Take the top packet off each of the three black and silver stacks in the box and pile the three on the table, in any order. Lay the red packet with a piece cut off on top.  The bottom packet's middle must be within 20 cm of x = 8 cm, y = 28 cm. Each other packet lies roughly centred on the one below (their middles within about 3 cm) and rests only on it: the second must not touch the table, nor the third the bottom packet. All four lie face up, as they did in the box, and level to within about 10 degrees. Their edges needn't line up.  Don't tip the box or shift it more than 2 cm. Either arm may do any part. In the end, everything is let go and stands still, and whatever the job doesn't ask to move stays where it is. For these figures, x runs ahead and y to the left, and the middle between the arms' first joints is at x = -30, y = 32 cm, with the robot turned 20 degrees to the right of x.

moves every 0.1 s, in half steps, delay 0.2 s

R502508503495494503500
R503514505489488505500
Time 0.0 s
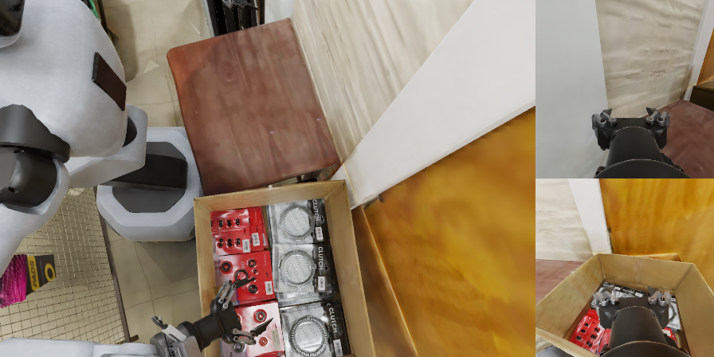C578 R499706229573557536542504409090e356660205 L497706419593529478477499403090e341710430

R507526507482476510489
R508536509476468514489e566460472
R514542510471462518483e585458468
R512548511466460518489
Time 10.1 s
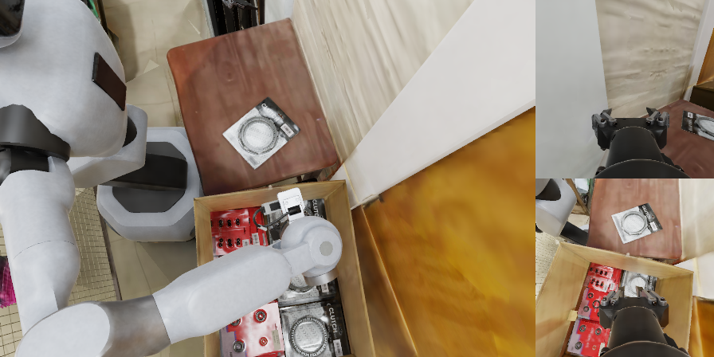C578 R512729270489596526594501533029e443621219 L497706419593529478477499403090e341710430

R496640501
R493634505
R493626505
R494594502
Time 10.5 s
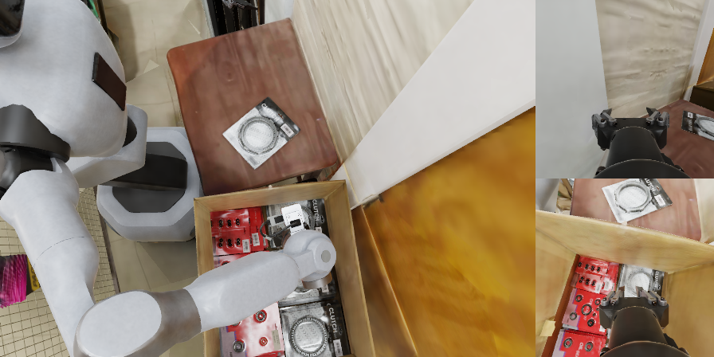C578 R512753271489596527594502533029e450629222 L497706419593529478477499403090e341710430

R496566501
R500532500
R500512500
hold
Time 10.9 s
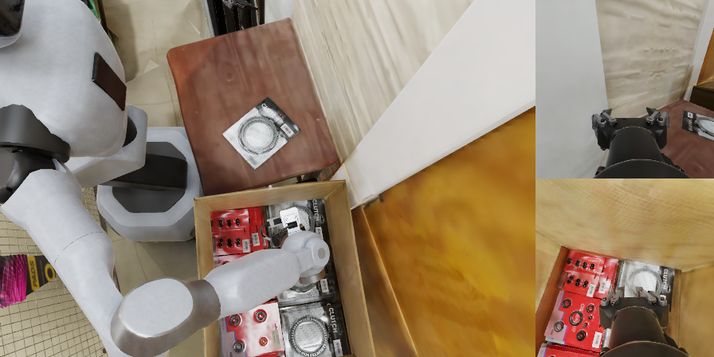C578 R511767271488596526594503533029e455636224 L497706419593529478477499403090e341710430

hold
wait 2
R502520506
R503538512
R501554512
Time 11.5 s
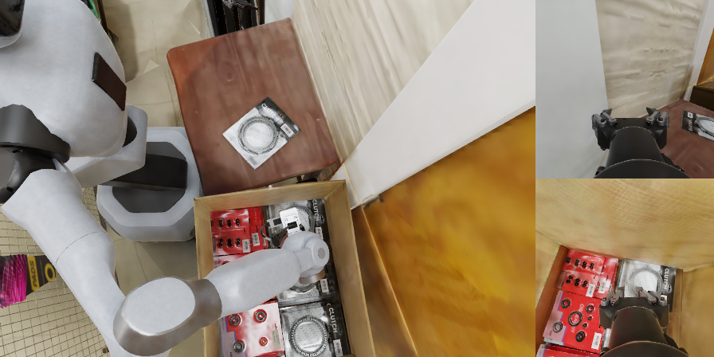C578 R512768271489596526595502533029e457638225 L497706419593529478477499403090e341710430

R501558509
R501544504
R500528500
R503512501501500497470
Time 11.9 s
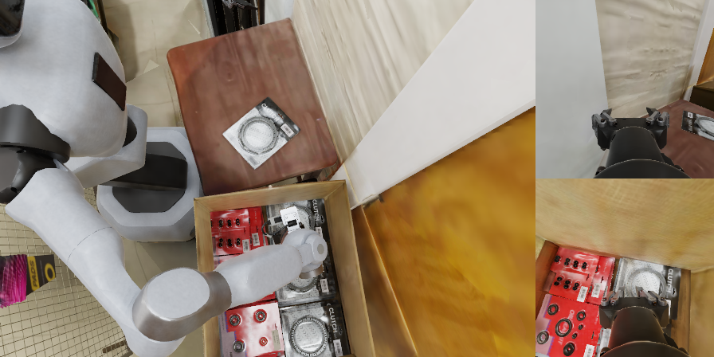C578 R511778273488596526594503533029e460642228 L497706419593529478477499403090e341710430

R500506500501500497470
R497502499500500500480
R497500499500500500489
R497500499500500500489
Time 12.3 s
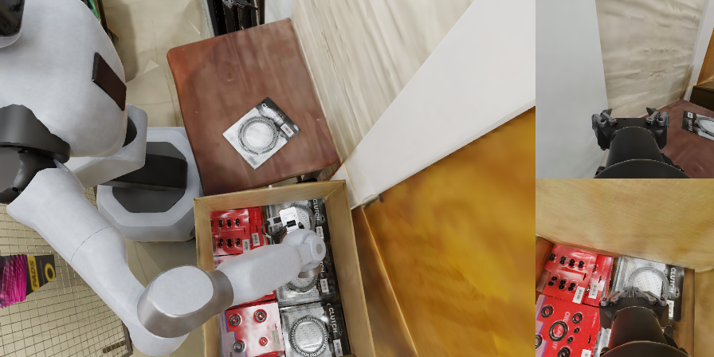C578 R512780273489596526594502533011e460644228 L497706419593529478477499403090e341710430

R497500499500500500489
R497492499
R498484497
R495470486
R493464476
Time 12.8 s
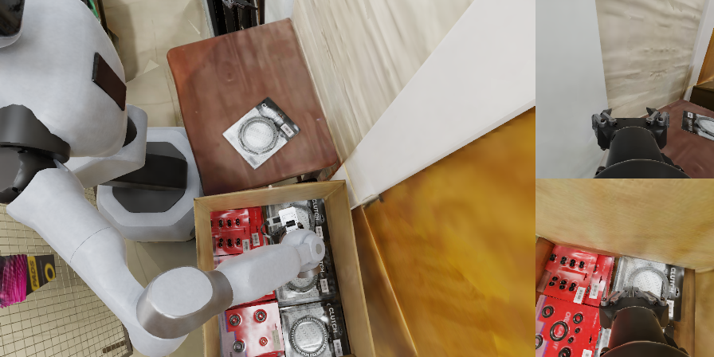C578 R512779273489596526594502533011e459643227 L497706419593529478477499403090e341710430

R480462460
R472462452
R478476469
R493490493
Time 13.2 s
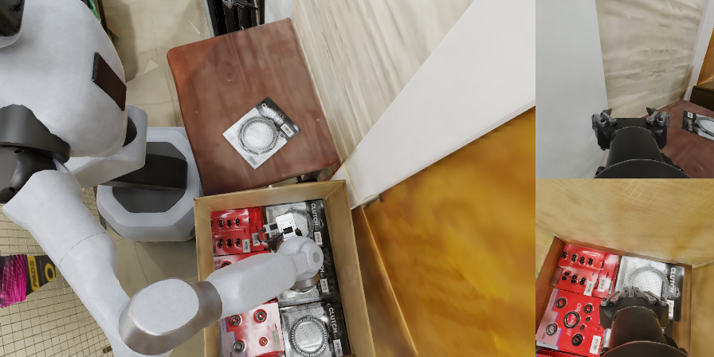C578 R508772265489596526594502533011e455639223 L497706419593529478477499403090e341710430

R498498504
hold
hold
hold
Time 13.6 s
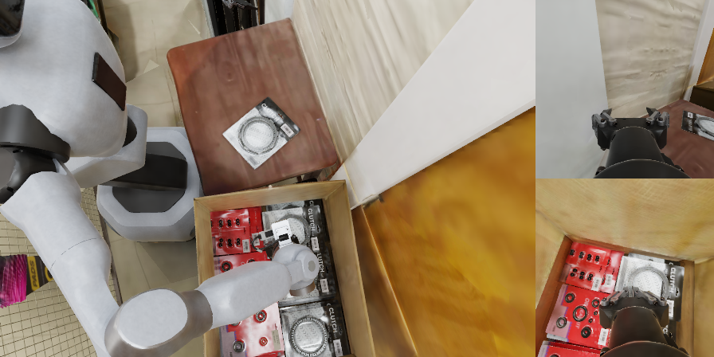C578 R507771264489596526594502533011e451637220 L497706419593529478477499403090e341710430

hold
R502476499
R499456496
R500418493500498500490
R495392489
R501370487502496499490
R498364487502494499490
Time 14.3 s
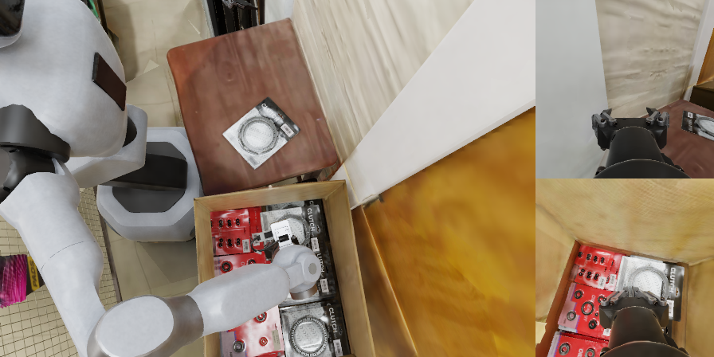C578 R506757263488596526594503534011e446631218 L497706419593529478477499403090e341710430

R498360487
R499358488502496499490
R496360498502494499490
R497360509503492498490
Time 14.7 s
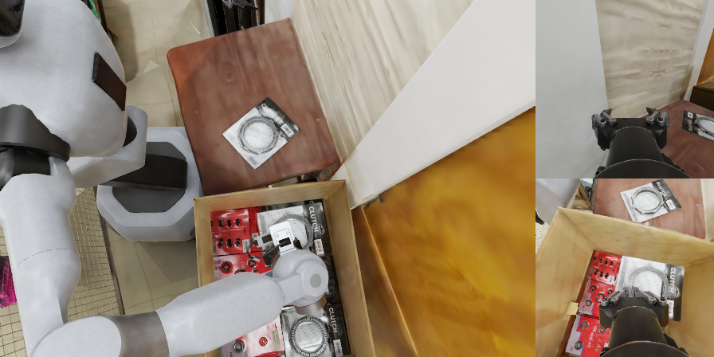C578 R505729259486596525593504538011e437622214 L497706419593529478477499403090e341710430

R488378550503484498490
R482398583502478499490e500434539
R471440617501474502490e521430556
R468472624500472500490
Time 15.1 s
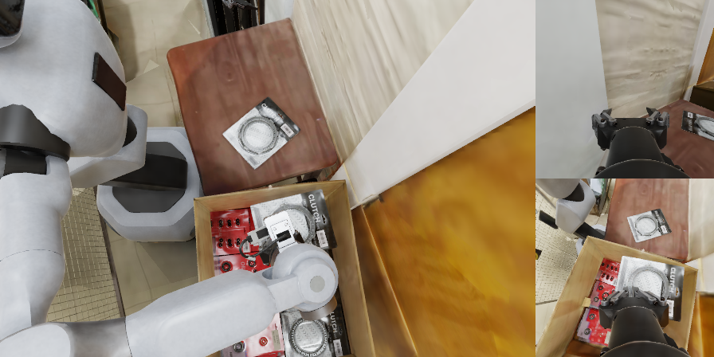C578 R502705268484595526588502547011e433613216 L497706419593529478477499403090e341710430

R461496631501472502490
R464498639502472503490
R464502639502472503490e551458584
R466502637502474503490e548458591
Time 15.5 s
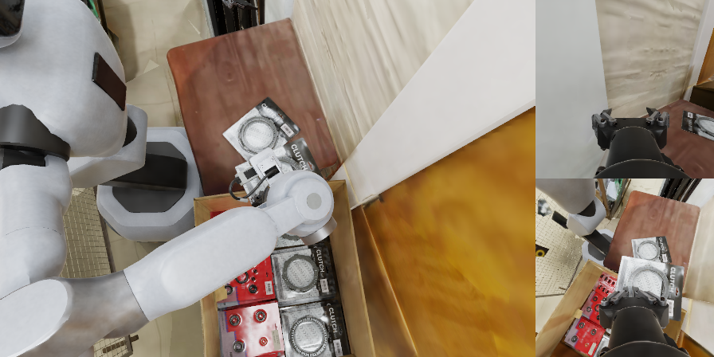C578 R496701294478595523578503563011e440603229 L497706419593529478477499403090e341710430

R466516627501474502490
R468532626503474501490
R471578592502480503490
R481612561501488502490
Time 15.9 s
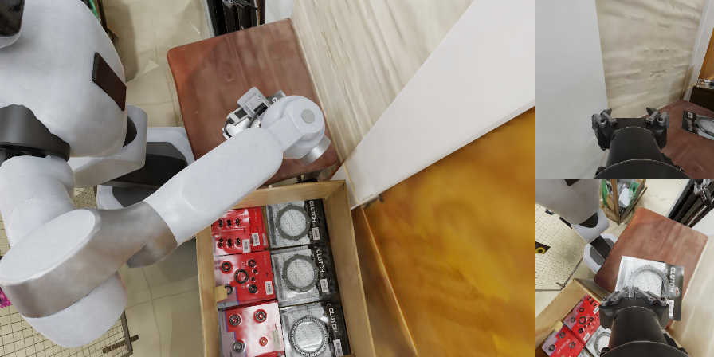C578 R490704320474595520565502576011e451600244 L497706419593529478477499403090e341710430

R488632521499496503490
R489628502
R493602493
R493576497
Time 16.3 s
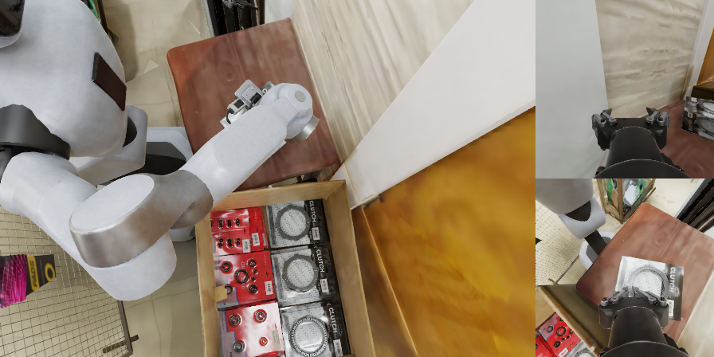C578 R489728328473594519561501580011e461606253 L497706419593529478477499403090e341710430

R501546502
R502530499
R503510501500500500519
R500502500498500501519e503512493
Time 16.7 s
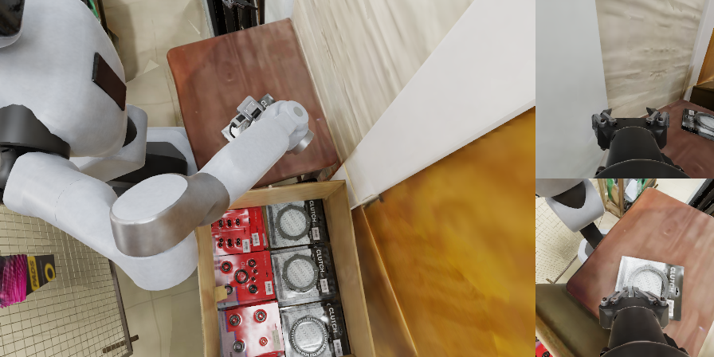C578 R488739327472594519560502580011e466613255 L497706419593529478477499403090e341710430

R501500502500500500516e503510493
R501502502500500500505
hold
hold
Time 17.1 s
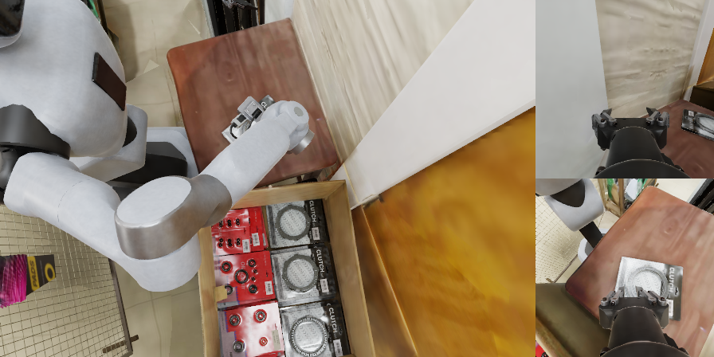C578 R488739328472594519560502580029e466613254 L497706419593529478477499403090e341710430

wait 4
R500480500
R501458497
R510424479498512497500
R515404458495520496500
R523398431491526494500
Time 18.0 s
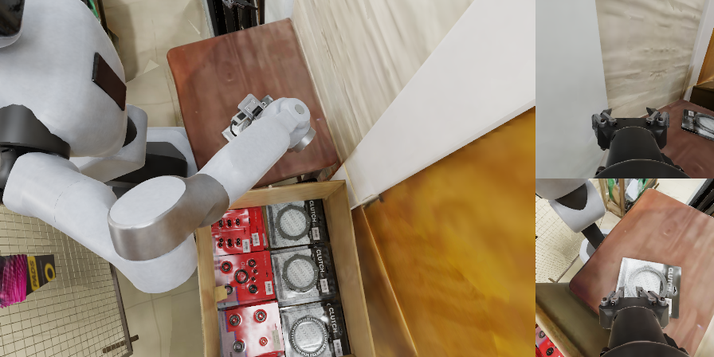C578 R489729324473595517564504577029e461608251 L497706419593529478477499403090e341710430

R525404413488528494500
R529426393488530494500
R535444384490530492500
R534470373488530494500
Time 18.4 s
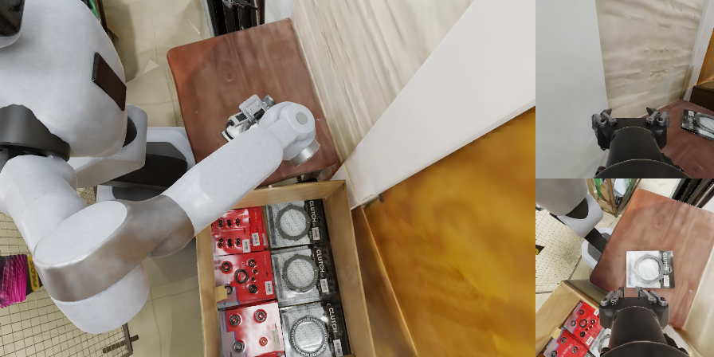C578 R494713308480597515576506564029e450601242 L497706419593529478477499403090e341710430

R538484372488528494500
R539496369489528495500
R539500366491528494500
R538508367491528494500
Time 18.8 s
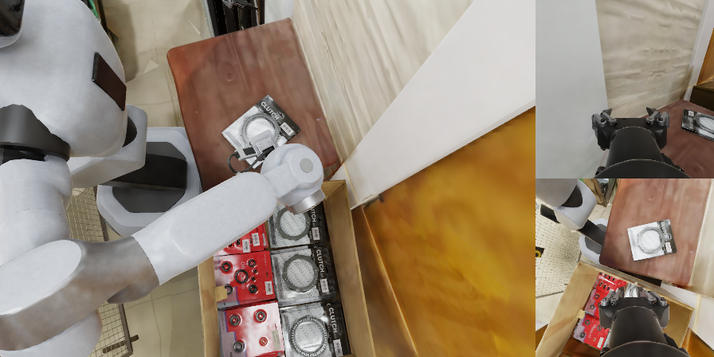C578 R501710282486598510588508547029e440599232 L497706419593529478477499403090e341710430

R536516369491528494500e477504477
R532528369489526495500e486506483
R530534368489526495500
R528548374491526494500
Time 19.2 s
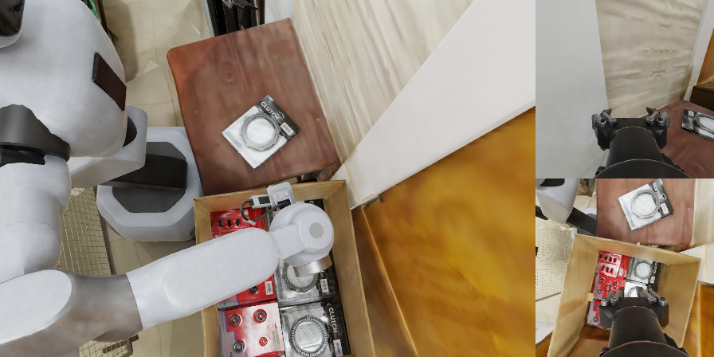C578 R508714252492600504596507528029e436603226 L497706419593529478477499403090e341710430

R524558377492524496500
R518568381492522496500
R519574383492522496500
R513584389493522497500
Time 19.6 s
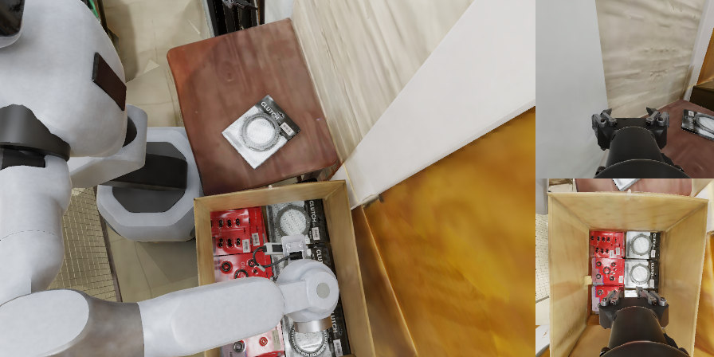C578 R513724231495600499599505514029e436608222 L497706419593529478477499403090e341710430

R513588392493520497500
R510596398493518497500
R509602404493516497500
R506608423494510499500
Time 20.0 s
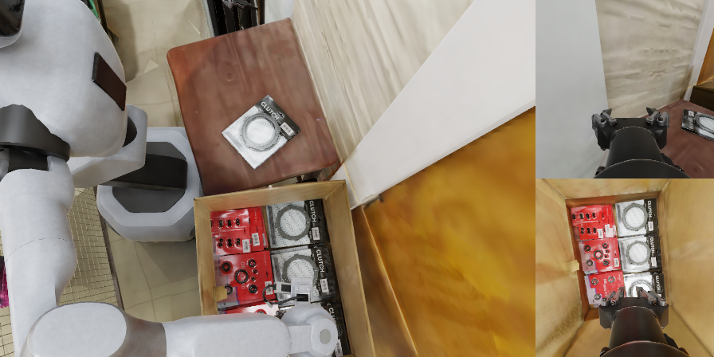C578 R516741210497600495600503500029e441618219 L497706419593529478477499403090e341710430

R506606442497508499500
R505582465
R506558477
R507528493
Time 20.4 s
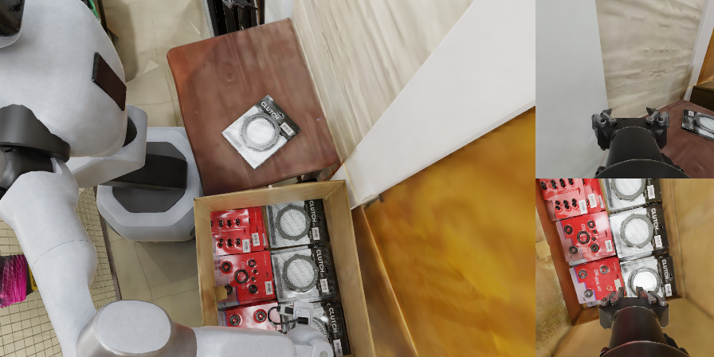C578 R516761197497600492600503494029e448629219 L497706419593529478477499403090e341710430

R504510499
R507498503
R505498504
R503500505
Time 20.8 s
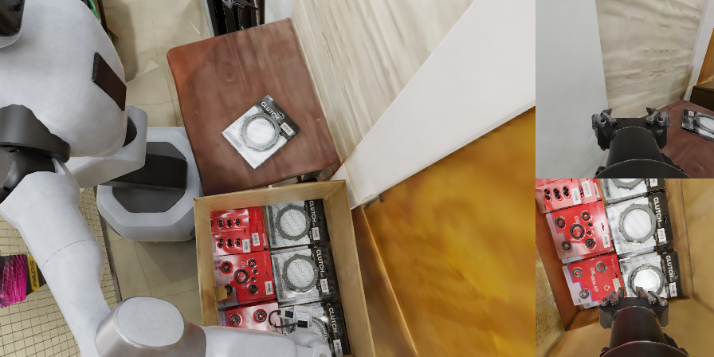C578 R516765195497600492600503494029e450633220 L497706419593529478477499403090e341710430

R503500505
R503500505
R503500505
R503500505
R502500503
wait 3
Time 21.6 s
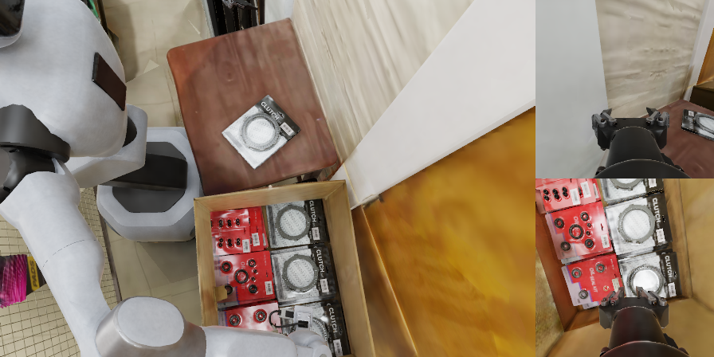C578 R517765196497600492600502494029e450634220 L497706419593529478477499403090e341710430

R503516501
R505534497
R503548493
R504550492
R502538496
R501522497
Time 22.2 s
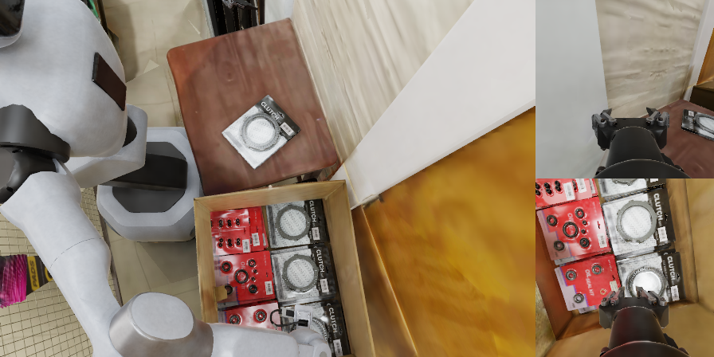C578 R518773196497600493600502494029e453638221 L497706419593529478477499403090e341710430

R502508496500500500470
R503504498500500500470
R501502497499500498480
R501500497499500498489
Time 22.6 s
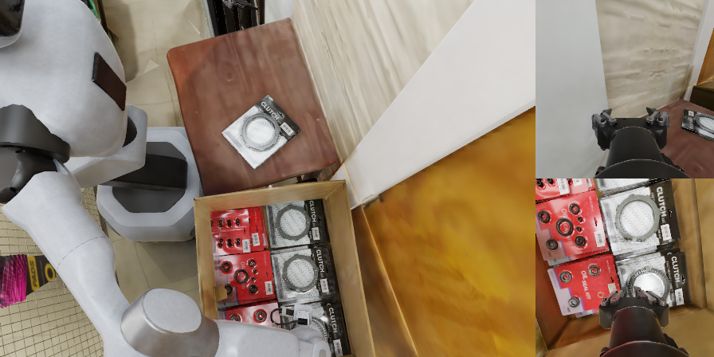C578 R518776195497600493600502494011e454641222 L497706419593529478477499403090e341710430

R502500499500500500489
R502500499500500500489
R501500497
hold
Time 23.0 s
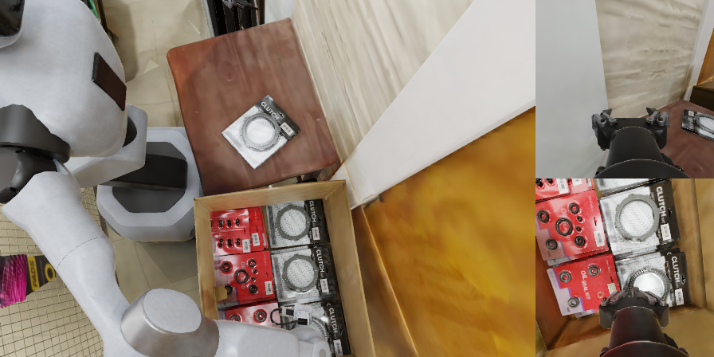C578 R518776195497600493600502494011e454641222 L497706419593529478477499403090e341710430

hold
R501494502
R503486505
R500472514
R495460521
R478458535
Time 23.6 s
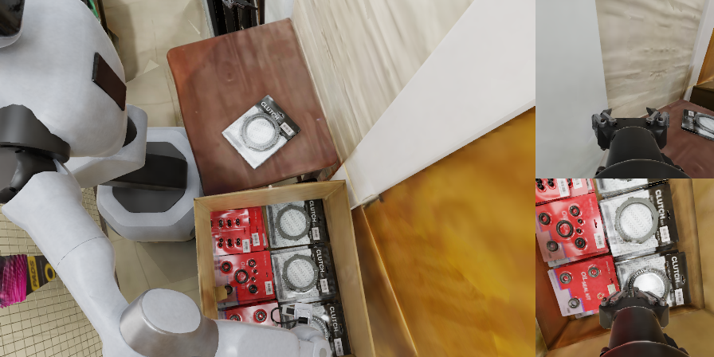C578 R518774197498600493600502494011e453639221 L497706419593529478477499403090e341710430

R462458543
R472476529
R489490512
R498498497
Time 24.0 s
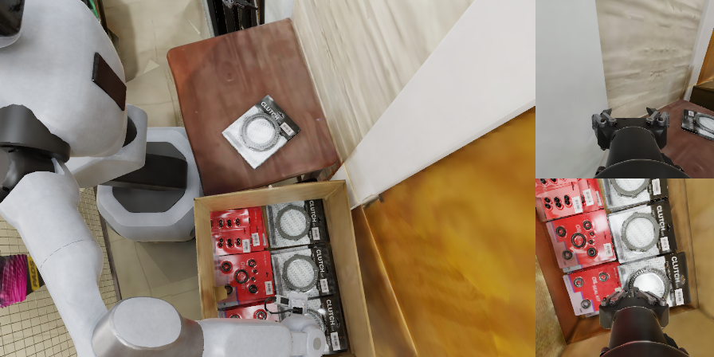C578 R513766204498600493600502494011e449632219 L497706419593529478477499403090e341710430

R501498494
R501498494
R501498494
R501498494
R501498494
R499498496
hold
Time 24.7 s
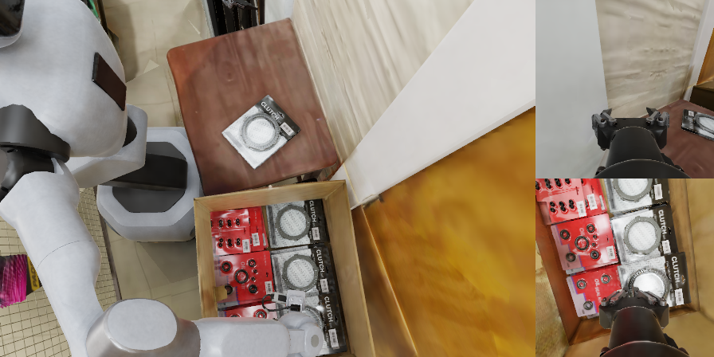C578 R513766204498600493600502494011e448631219 L497706419593529478477499403090e341710430

hold
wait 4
R498484511
R495466521
R492436542500496500490
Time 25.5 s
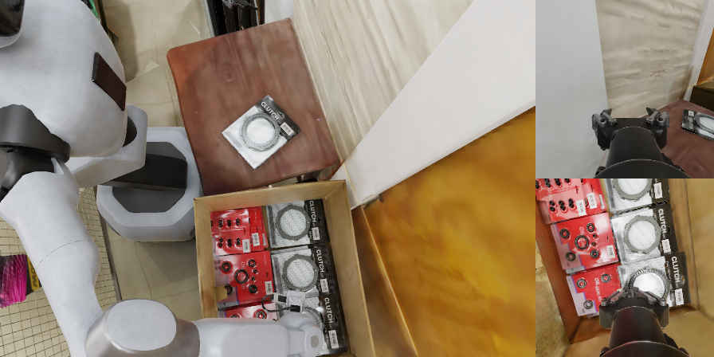C578 R513765204498600492600502494011e447629219 L497706419593529478477499403090e341710430

R486416553
R484398569503494501490
R481390571503494501490
R482388573503494501490
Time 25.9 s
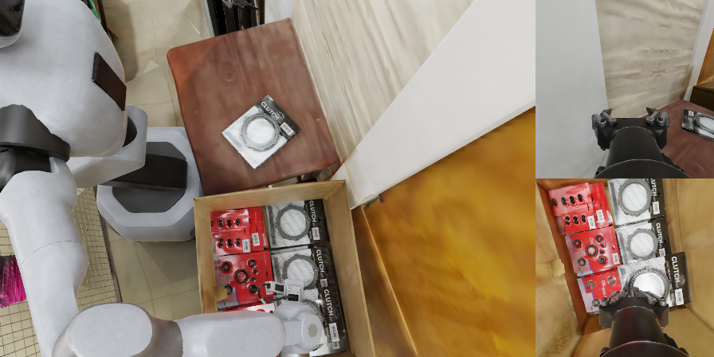C578 R511750213497600492600502496011e441619218 L497706419593529478477499403090e341710430

R482388573502494499490
R483388575500494500490e455452504
R482390576501494502490e458454509
R483398589502490499490
